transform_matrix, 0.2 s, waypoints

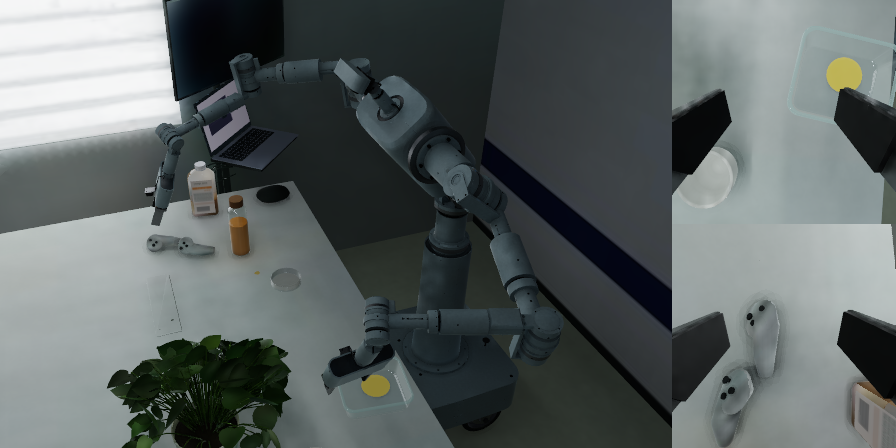R 875 -468 137, 33 -19 -92, -18 -97 14, 88. L 538 514 176, 4 -46 -89, -100 -10 1, 88. Base. Head 0 60. Camera 932 1509 1373, -29 -77 -56, -94 35 0
right matrix: 0.928 -0.179 0.328 0.875 -0.120 -0.974 -0.193 -0.468 0.354 0.139 -0.925 0.137; gripper: 0.088
left matrix: 0.091 -0.995 0.040 0.538 -0.881 -0.099 -0.463 0.514 0.465 0.007 -0.885 0.176; gripper: 0.088
base: 0.000 0.000 0.000
head: -0.001 1.044

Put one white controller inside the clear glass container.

right matrix: 0.966 -0.229 0.124 0.848 -0.224 -0.973 -0.049 -0.450 0.131 0.020 -0.991 0.094; gripper: 0.087
left matrix: 0.093 -0.995 0.042 0.538 -0.883 -0.102 -0.458 0.514 0.460 0.006 -0.888 0.176
base: 0.000 0.000 0.001
head: 0.000 1.043
